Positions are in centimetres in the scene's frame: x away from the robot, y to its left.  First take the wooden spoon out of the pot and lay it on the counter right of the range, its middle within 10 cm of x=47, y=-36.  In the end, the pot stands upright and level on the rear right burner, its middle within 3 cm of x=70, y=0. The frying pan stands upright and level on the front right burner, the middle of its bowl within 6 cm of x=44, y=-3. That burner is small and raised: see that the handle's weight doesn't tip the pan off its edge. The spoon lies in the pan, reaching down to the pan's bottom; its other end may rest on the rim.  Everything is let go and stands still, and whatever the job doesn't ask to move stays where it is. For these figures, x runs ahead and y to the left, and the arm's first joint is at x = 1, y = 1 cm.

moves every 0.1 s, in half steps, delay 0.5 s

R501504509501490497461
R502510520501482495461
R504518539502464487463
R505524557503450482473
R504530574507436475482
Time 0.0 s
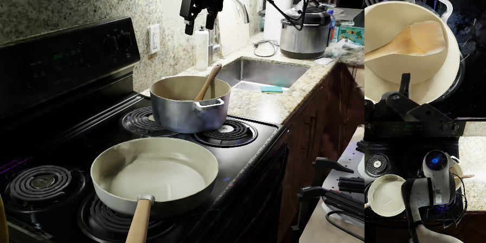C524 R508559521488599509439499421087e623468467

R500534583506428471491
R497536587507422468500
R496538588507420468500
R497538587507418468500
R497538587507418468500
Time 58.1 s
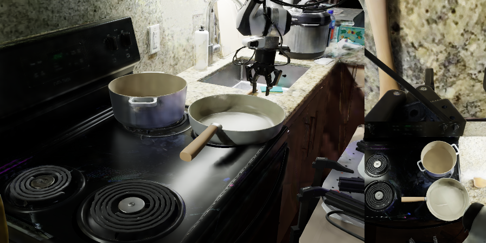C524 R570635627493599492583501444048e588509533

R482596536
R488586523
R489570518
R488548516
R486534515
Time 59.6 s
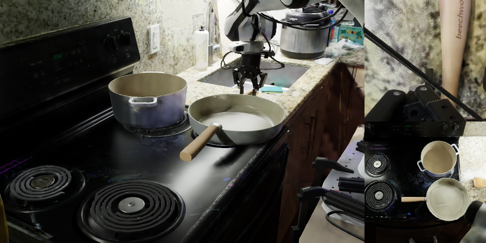C524 R562646640496600491584499445048e588528541

R496498498
R498496497
hold
hold
hold
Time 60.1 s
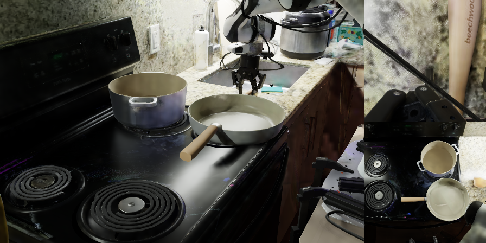C524 R561648641495599491584499446048e588530542

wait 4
R502498499500498500460
R502498499500498500460
R502498499500498500460
R502498499500498500464
R502498499500498500473
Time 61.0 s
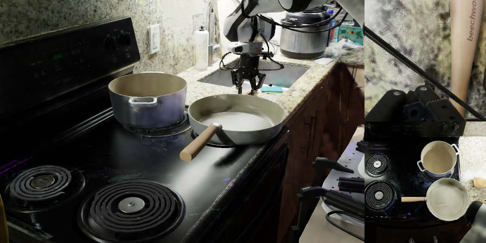C524 R560647641494599490584499445048e588530542

R502498499500500500483
R502498499500500500484
R502498499500500500484
R502498499500500500484
R502498499
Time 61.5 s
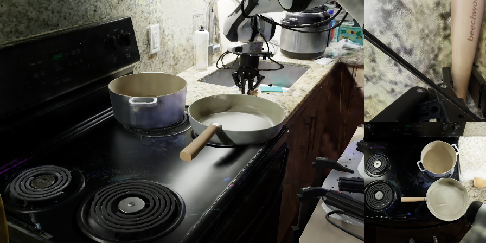C524 R560647641494599490584500446017e588530542

R502498499
R501498497
R501498497
hold
hold
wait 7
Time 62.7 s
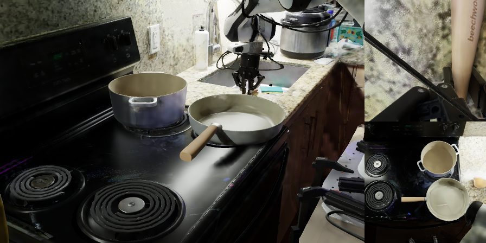C524 R561647641494599490584499446017e588529542

R498482501
R498464501
R500426500
R501396497
R503360494
R504338491
R507334484
R510338478
R511368455499500491490
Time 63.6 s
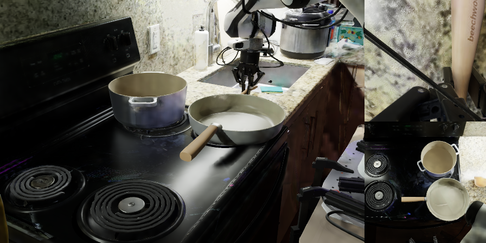C524 R560640642493599491584501446016e588525540

R508394435501502490490
R505436398502502487490e511386415
R502462367504504486490e515380399
R499488343508504486490
R495502327510504490490
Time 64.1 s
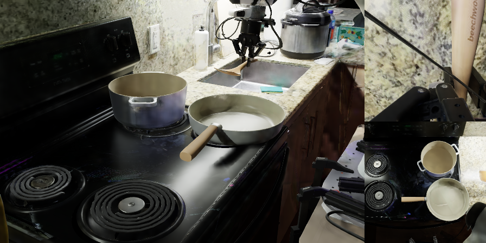C524 R559609641490599491585504447016e590510534

R495506316513502490490
R495506313513502490490
R497502316514502492490
R498500321514504492490
R497496328515504494490
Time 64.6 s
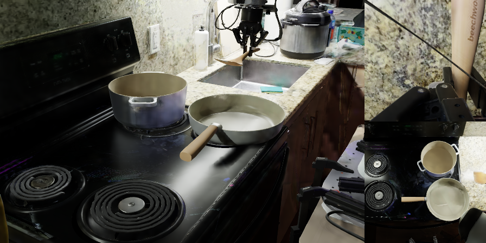C524 R557601621495600492585500447016e592492519

R495496332517504493490
R490506348518502494490
R487518362520502495490
R486536397520502495490
R486550427520502495490
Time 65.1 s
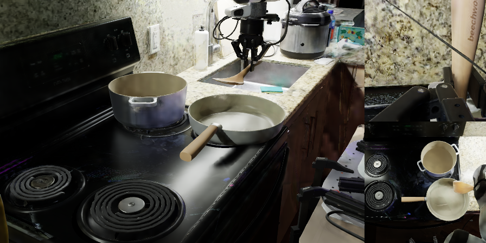C524 R554605586500600495585498447016e599477499

R485550462519504496490
R484548488517504497490
R481540507515504498490
R479536519514502496490
R476530523512502497490
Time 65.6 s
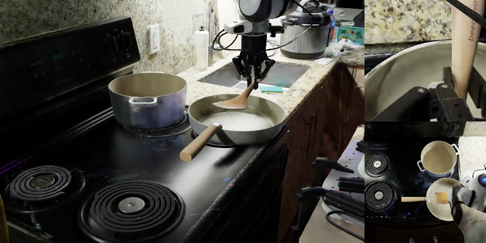C524 R553612557504600502585497447016e607471488

R476526526512502497490
R476518526511502498490
R477512527509502499490
R477506527507502500490
R477502527507500500490
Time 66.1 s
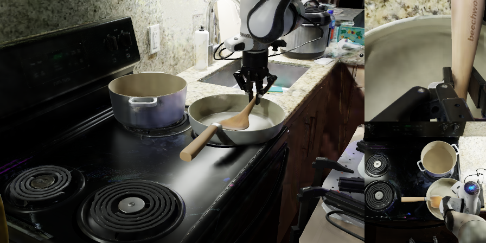C524 R553619552506600507584498447016e605472488

R475500528507500500490
R475500528507500500490
R478502526507502500490
R484502521
R492504514
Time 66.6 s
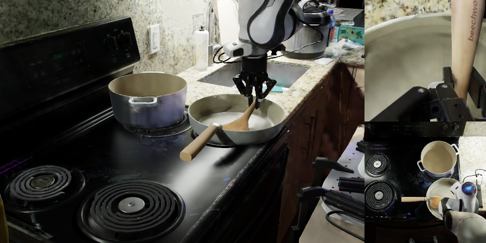C524 R553622552507599507584498446016e602473489

R497502506
hold
hold
R503496498
R503496498
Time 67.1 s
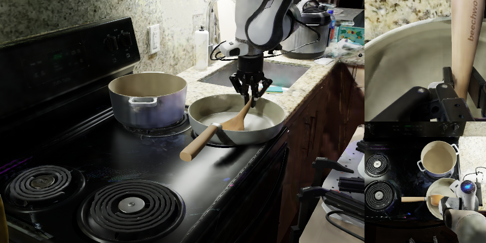C524 R550622555507599511584500446016e601473490

R503496498
R503496498
R503496498
R503496498
R503496498
R503496498
R503496498500500500532
R503498498500500500532
R502498496500500500532
R502500496500500500523
R502500496499500498514
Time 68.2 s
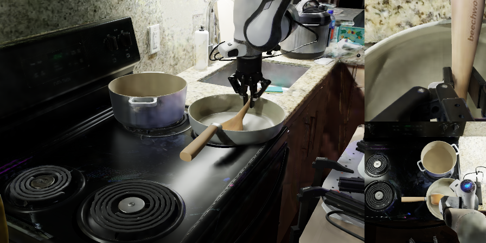C524 R550622555507599511584500446016e600474490

R502500496499500498505
hold
hold
hold
hold
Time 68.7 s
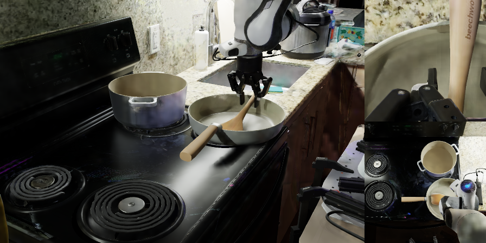C524 R550622555507599511584500446049e600473490

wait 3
R498482501
R498466501
R497434502
R497406502
R495384503
R497372502
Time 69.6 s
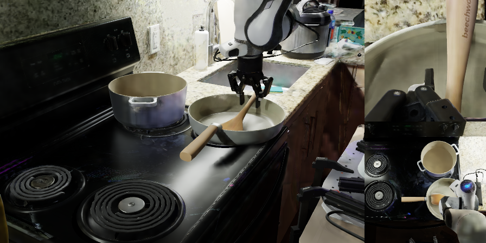C524 R550622555508599511584499446048e602473489

R496378500
R497392499
R497416499
R497436502
R497464502
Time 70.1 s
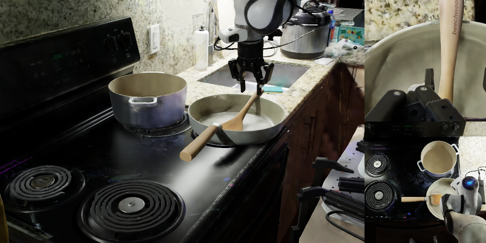C524 R550606555508599511584499445048e610470483

R495484503
R493498504
R493502504
R491504505
R494504506
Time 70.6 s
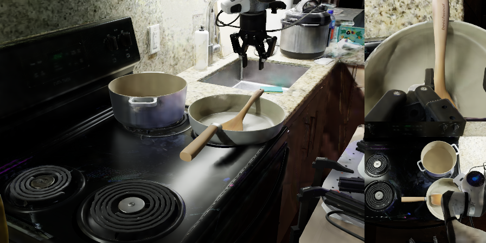C524 R551590555508599511583500444048e621468476

R494504506
R494504506
R496504505
R497504502
hold
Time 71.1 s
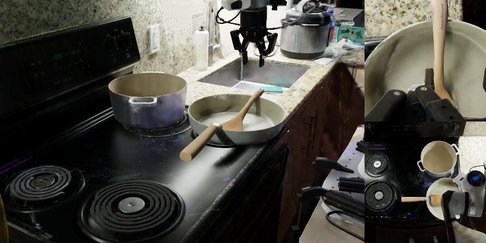C524 R551589554507599511584500445048e622468475

hold
hold
hold
hold
hold
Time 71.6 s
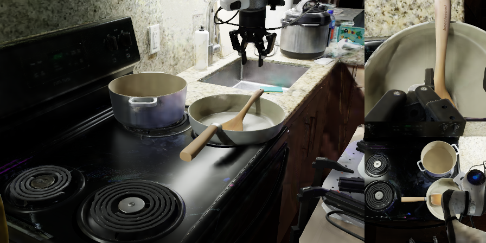C524 R550589555508599511584499446048e621468476

hold
hold
hold
hold
hold
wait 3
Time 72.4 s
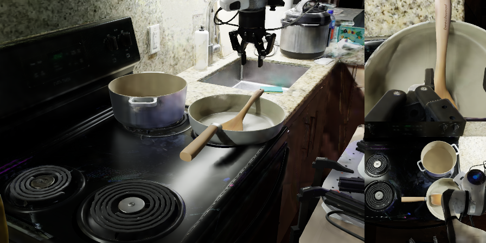C524 R550589555508599511584499446048e621468476

hold
hold
hold
hold
hold
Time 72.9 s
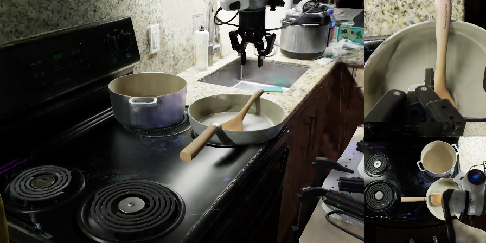C524 R550589555508599511584499446048e621468476

done
